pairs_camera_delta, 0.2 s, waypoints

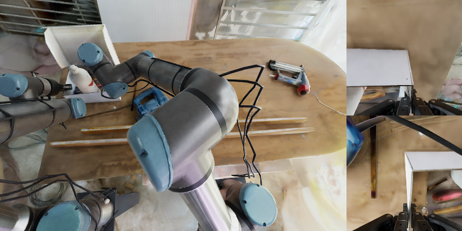R -300 -193 821, -8 3 100, -99 7 -8, 7. L -546 -138 795, -10 -14 99, -99 10 -9, 5. Camera 766, 4 -41 -91

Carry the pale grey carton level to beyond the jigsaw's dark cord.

R: position x=+1 y=+2 z=+3 rotation rx=-0.2 ry=+0.2 rz=-0.1 grip=-7 | L: position x=+0 y=+2 z=+3 rotation rx=-0.3 ry=+0.0 rz=+0.0 grip=-4
